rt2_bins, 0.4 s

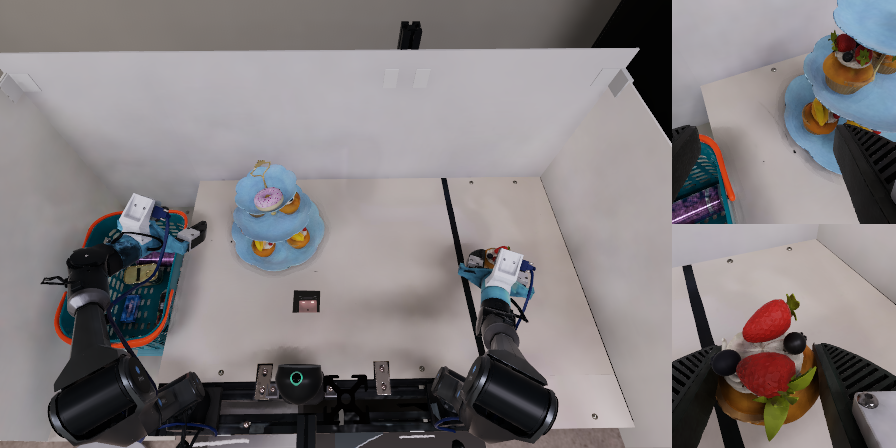R 300 -440 107, 81 -37 -46, -40 -91 4, 58. L 367 313 208, 77 -33 -54, -40 -92 -1, 92. Camera -93 -30 935, 52 -1 -85, -2 -100 1

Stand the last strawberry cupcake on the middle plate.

0 141 215 145 135 139 193 161 128 128 128 128 128 128 5
